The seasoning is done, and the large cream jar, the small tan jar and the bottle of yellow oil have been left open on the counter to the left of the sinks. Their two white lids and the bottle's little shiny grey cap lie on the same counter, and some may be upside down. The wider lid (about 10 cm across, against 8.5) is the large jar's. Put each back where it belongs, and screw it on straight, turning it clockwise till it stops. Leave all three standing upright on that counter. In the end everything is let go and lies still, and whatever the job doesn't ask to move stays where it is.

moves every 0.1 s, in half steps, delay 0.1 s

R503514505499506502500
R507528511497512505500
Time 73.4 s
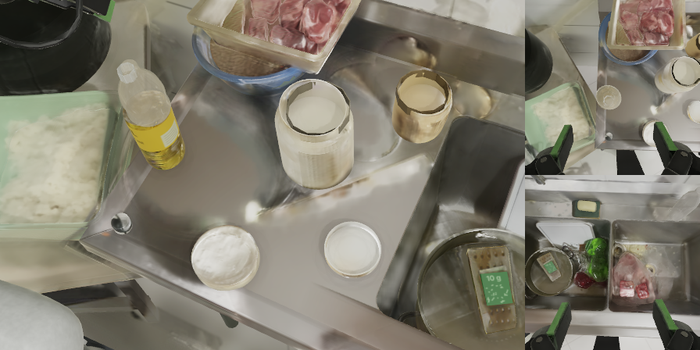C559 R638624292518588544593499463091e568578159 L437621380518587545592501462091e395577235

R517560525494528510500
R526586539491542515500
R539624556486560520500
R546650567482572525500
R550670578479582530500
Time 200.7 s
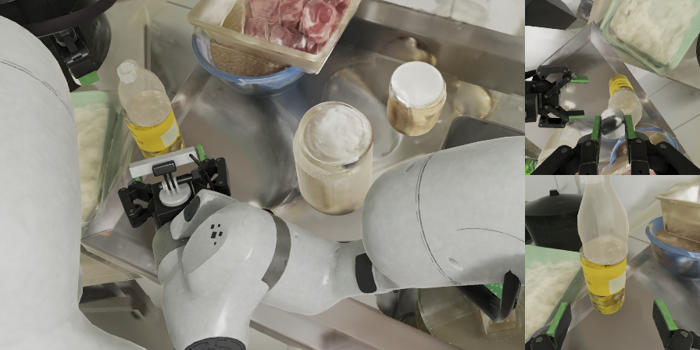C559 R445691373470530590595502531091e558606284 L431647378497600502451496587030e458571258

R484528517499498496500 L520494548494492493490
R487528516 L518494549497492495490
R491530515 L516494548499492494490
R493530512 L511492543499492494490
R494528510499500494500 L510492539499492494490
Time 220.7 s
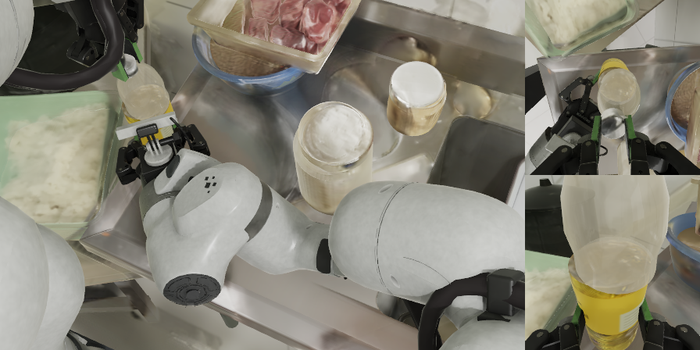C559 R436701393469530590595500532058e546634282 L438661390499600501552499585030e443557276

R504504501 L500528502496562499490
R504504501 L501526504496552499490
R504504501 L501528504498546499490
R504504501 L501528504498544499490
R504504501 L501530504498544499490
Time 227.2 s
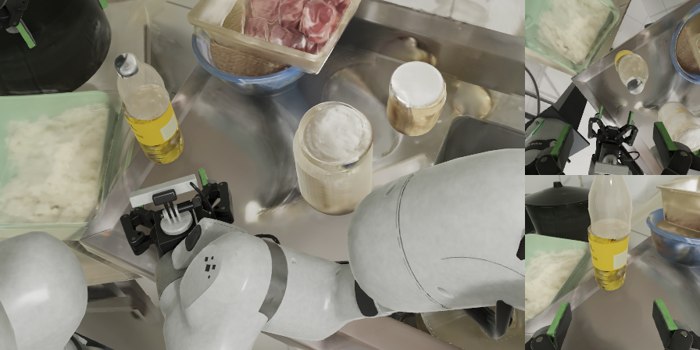C559 R447693364470531590595500532091e555600280 L429634383500600501583499555091e441560263

hold
hold
hold
hold
hold
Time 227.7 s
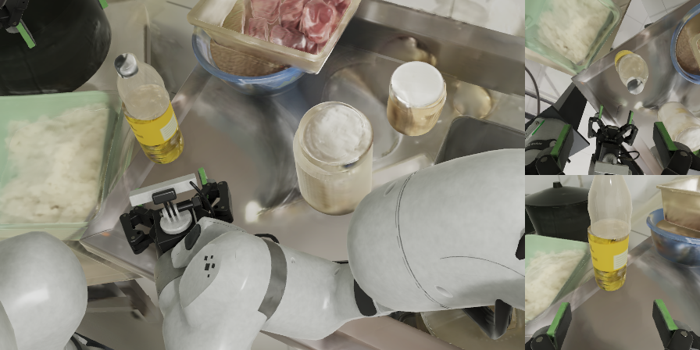C559 R446693364470531590595500532091e555600280 L429634383500600501583499555091e441560263

hold
hold
hold
hold
hold
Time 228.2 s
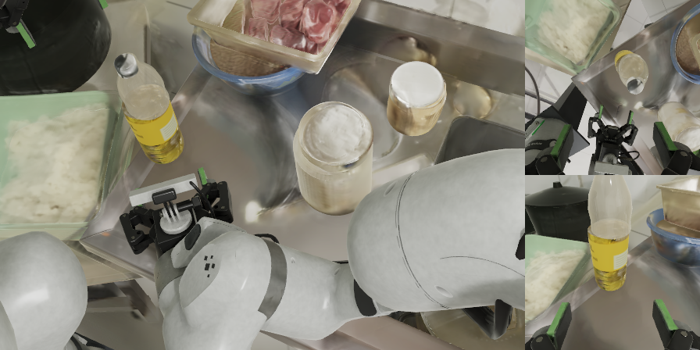C559 R446693364470531590595500532091e555600280 L429634383500600501583499555091e441560263

hold
hold
hold
hold
hold
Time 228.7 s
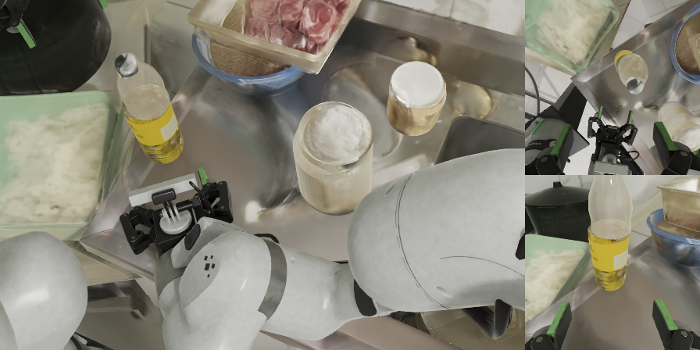C559 R446693364470531590595500532091e555600280 L429634383500600501583499555091e441560263

done
